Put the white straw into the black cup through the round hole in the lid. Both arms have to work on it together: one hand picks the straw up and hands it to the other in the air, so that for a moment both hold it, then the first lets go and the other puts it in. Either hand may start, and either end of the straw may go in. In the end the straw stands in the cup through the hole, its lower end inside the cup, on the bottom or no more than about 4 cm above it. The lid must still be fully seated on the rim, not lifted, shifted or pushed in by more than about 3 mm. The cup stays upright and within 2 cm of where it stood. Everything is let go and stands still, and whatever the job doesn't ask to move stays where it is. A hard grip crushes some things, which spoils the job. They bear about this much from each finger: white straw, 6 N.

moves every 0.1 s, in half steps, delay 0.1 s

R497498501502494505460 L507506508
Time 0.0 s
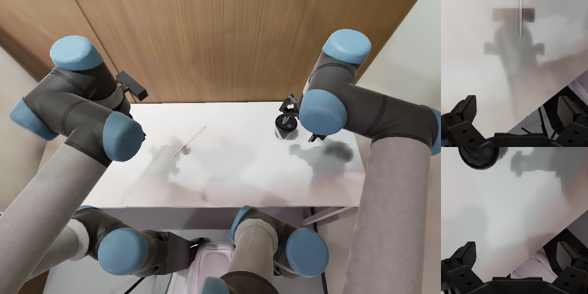C563 R553645337497600499573501431085 L429644338498600502574502433085

R492496503504490511460 L515512514
R492496503503490508460 L515512514
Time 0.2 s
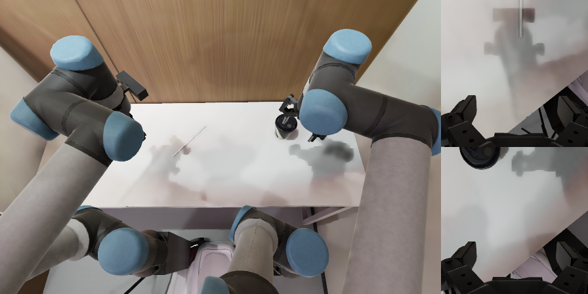C563 R553644337495600499574503433077 L429644338499600502574502433085

R493494501503490508460 L514514512
R493494501504488511466 L515516514
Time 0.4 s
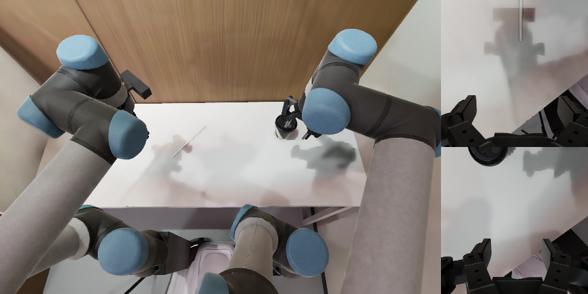C563 R552644337493600500576506435049 L431645340499600502574502433085

R490494502504484513477 L520520519
R489494504504484513491 L521522520
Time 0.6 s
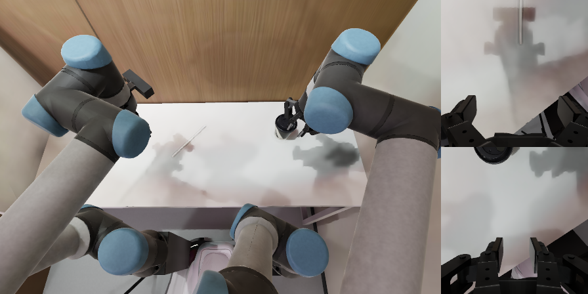C563 R552643338489599501578509438025 L432646341499600502574502433085

R493494501502488510500 L516518513
R493494501504490511500 L516518513
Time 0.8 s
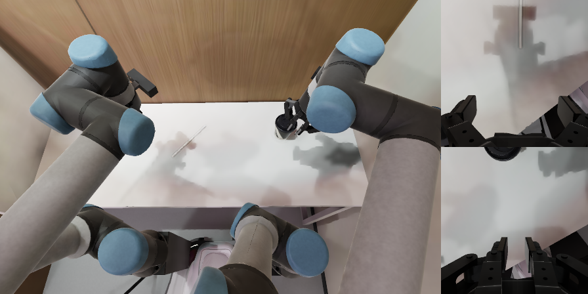C563 R551643338485599502581513443020 L434648343499600502574502433085

R493496501504488511500 L515518514
R490496502504486513500 L520522519
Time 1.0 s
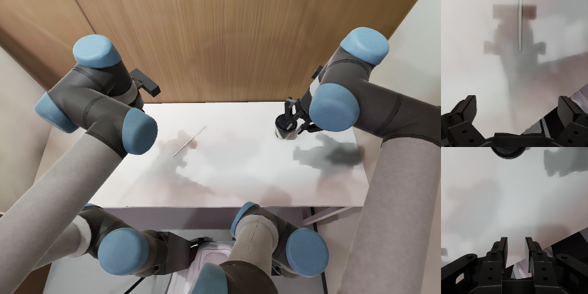C563 R550642338482598502582516445020 L435648344499600502574502433085

R490496502504484515500 L520522519
R493496501501488512500 L514518512
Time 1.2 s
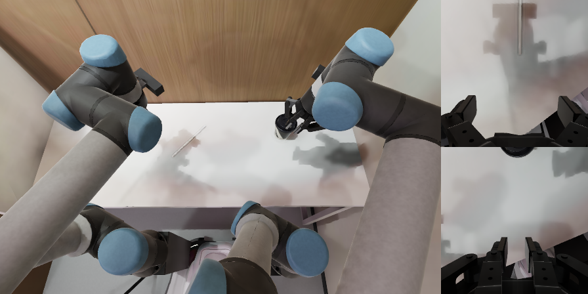C563 R549642338478598503584520449020 L437650346499600502574502433085

R493496501502488510500 L514518512498498499500
R493496501502488510500 L516520513
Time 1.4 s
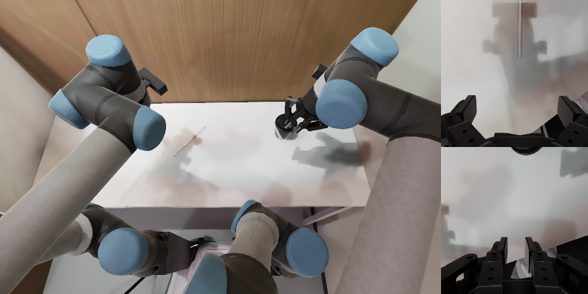C563 R549641339475597503585523453020 L439651348499600502574502433085

R490494502504486513500 L522522518
R490494502504486515500 L521522520
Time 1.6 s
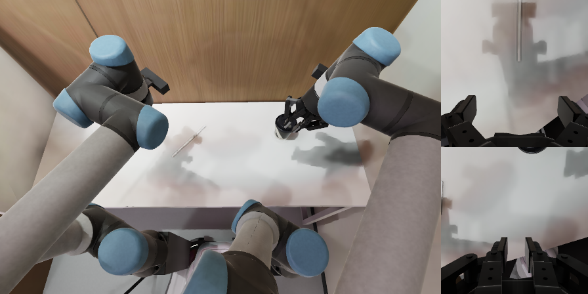C563 R548641339472596503586527457020 L440652349499600502574502433085

R493496501504490511500 L515518514
R493496501504488511500 L513516513
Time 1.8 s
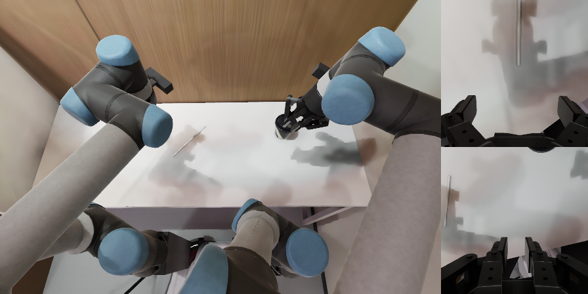C563 R547640339468595503587531461020 L442654351499600502574502433085

R492496503504488511500 L515516514
R490494502504484515500 L520520519
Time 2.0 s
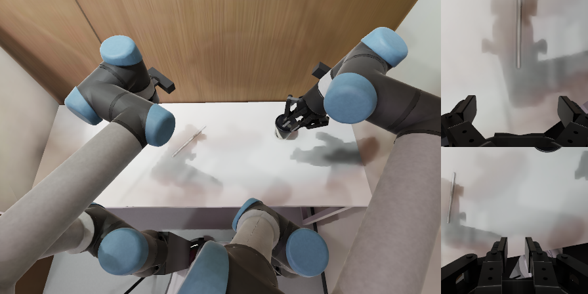C563 R547639339465594503587534464020 L443655352499600502574502433085

R490496502502486514500 L521520520
R493496501502488510500 L518514513
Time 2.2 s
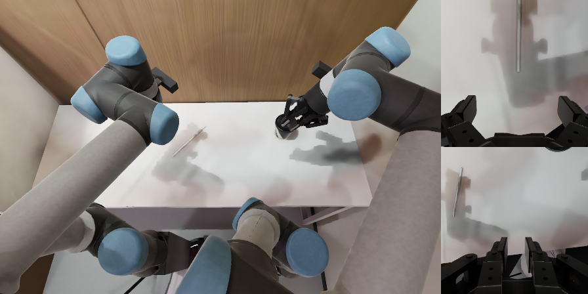C563 R546639340461592502587538469020 L445657354499600502574502433085

R492496503502488510500 L517514515
R492496503504488511500 L517514515
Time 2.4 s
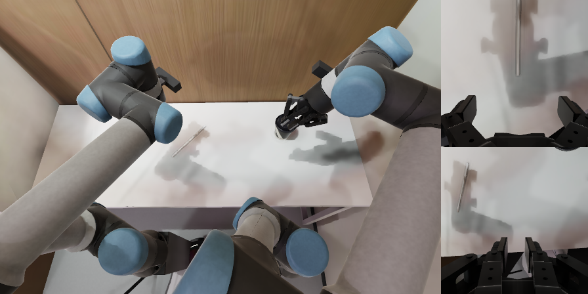C563 R545638340458591501587541472020 L447658355499600502574502433085

R490494502504486515500 L521518520
R490494502504486515500 L521518520498500499500
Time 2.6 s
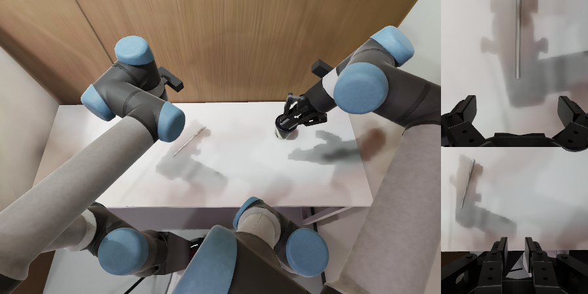C563 R544638340455589501587544477020 L448659357499600502574502433085

R493496501503488513500 L517514515
R493496501504488511500 L517514515
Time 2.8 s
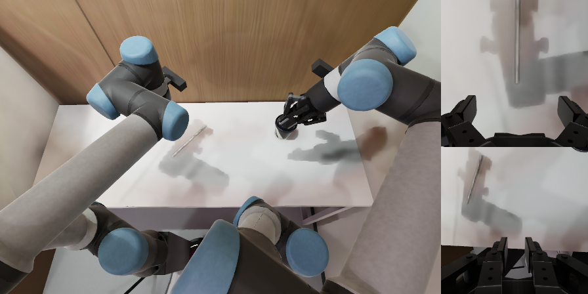C563 R543637340451587500586548481020 L450661359500600501574501433085

R493496501504488511500 L517514515
R490494502504486513500 L521518520
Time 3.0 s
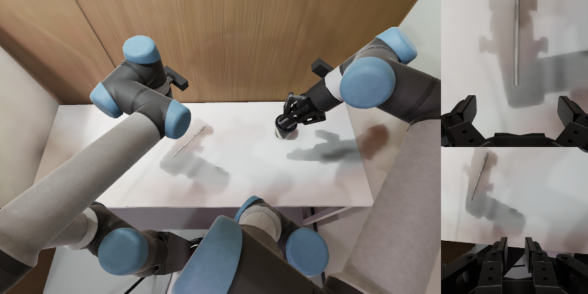C563 R543637340448586499585551485020 L451661360500600501575501433085

R490494502504486515500 L521518520
R493496501502488510500 L517514515
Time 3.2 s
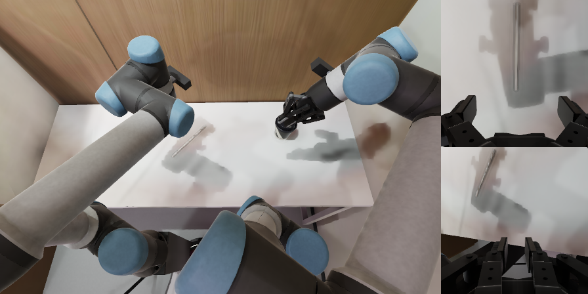C563 R542636341445584498583554489020 L453663362500600501575501433085

R495496502502490510500 L515514514
R495496502502490510500 L513514513
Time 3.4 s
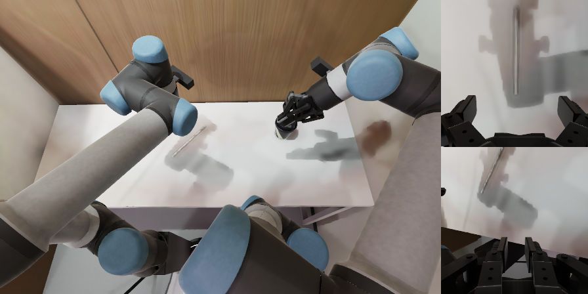C563 R541636341443582496582557493020 L455664363500600501575501433085

R492494503503488513500 L517516515
R493496501502488510500 L515514514
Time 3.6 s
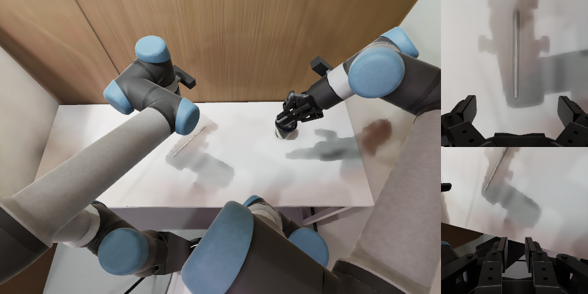C563 R541635341440580495580560496020 L456665365500600501575501433085

R493496501503490508500 L514512512
R493498501503492508500 L513510511497498501500
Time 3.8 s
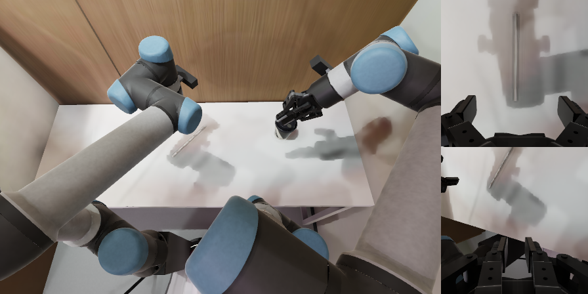C563 R540635341438578494579562499020 L457666366500600501575501433085

R495498502501494507500 L510508507
R496498500501494507500 L510508507
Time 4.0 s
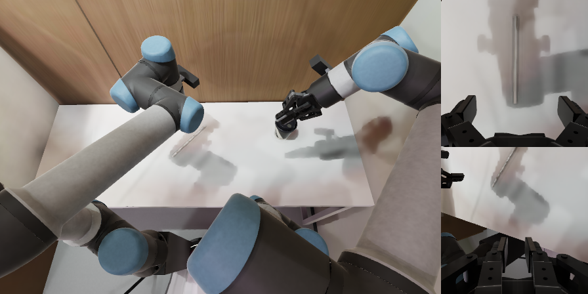C563 R540634341437577493577564502020 L458667367500600501575501434085

R496498500500494504500 L508510506
R496498500502494505500 L510510507
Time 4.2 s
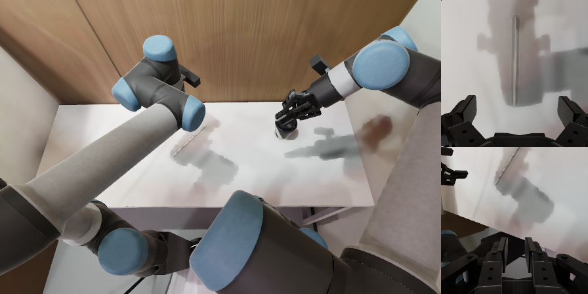C563 R540634342436576492576565503020 L459667367500600500575501434085

R496498500500494504500 L508508506
R496498500502496505500 L506508505
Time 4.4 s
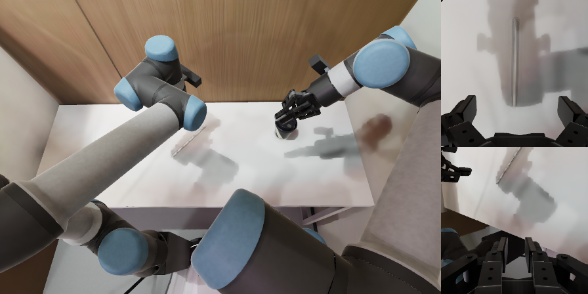C563 R539634342435575491575566505020 L460668368500600500575500434085

R496498500500496504500 L506506505
R497500501500496504500 L506508505
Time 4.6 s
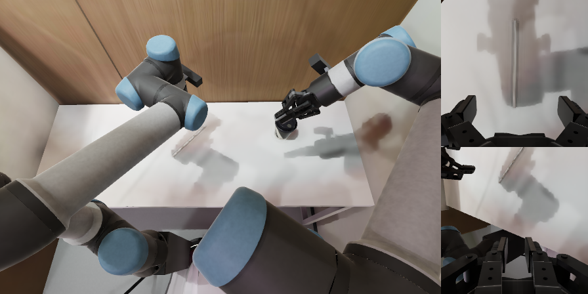C563 R539634342434575491574567507020 L460668369500600500575500434085

R498500499 L506506505
R498500499500496504500 L505506503
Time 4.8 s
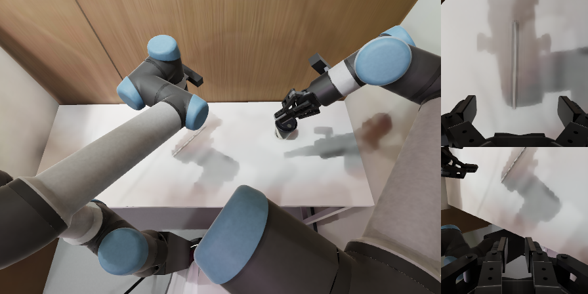C563 R539633342433574490574567508020 L461669369500600500575500434085

R496500498 L504504502
L504506502
